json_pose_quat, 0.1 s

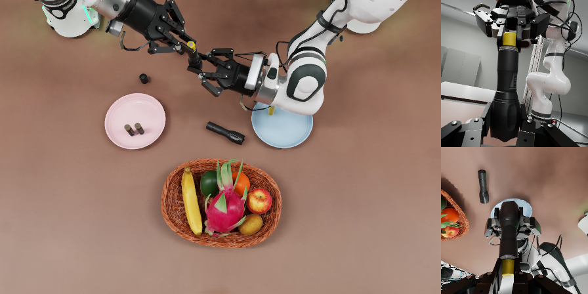R 362 -54 369, 9 69 -72, -94 30 17, 18. L 349 -49 275, -24 -94 26, -94 29 18, 38. Camera 856 33 1050, -33 -2 -94, 0 100 -2
{"right": {"position": [0.362, -0.054, 0.369], "rotation": [0.249, -0.520, 0.767, 0.281], "gripper": 0.018}, "left": {"position": [0.349, -0.049, 0.275], "rotation": [0.671, 0.417, -0.443, 0.425], "gripper": 0.038}}

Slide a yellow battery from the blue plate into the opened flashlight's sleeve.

{"right": {"position": [0.365, -0.055, 0.374], "rotation": [0.248, -0.521, 0.765, 0.286], "gripper": 0.000}, "left": {"gripper": 0.000}}
